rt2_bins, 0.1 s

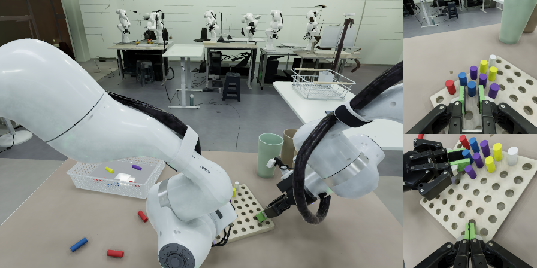R 399 -169 31, 4 65 -76, 79 -49 -38, 0. L 464 -42 33, 89 -24 -40, -27 -96 0, 23. Camera -87 -11 565, 88 4 -48, 5 -100 1

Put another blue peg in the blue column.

0 128 128 128 128 128 128 254 121 136 133 140 139 130 184
